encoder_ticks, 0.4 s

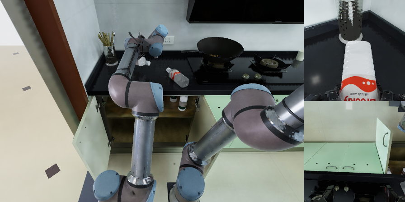R joints -20 -75 0 -11 -61 -109, 146 -548 397, 49 -11 -87, 5 99 -10, 88. L joints -98 -126 -44 -81 127 119, 793 86 77, 32 56 -76, 86 -51 -1, 59. Camera -255 -2 583, 75 -2 -66, -2 -100 1
1820,1199,2043,1926,1356,807,88,927,611,1543,1122,3495,3399,59

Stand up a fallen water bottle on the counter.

1820,1199,2043,1926,1356,806,88,941,676,1467,1153,3424,3240,19
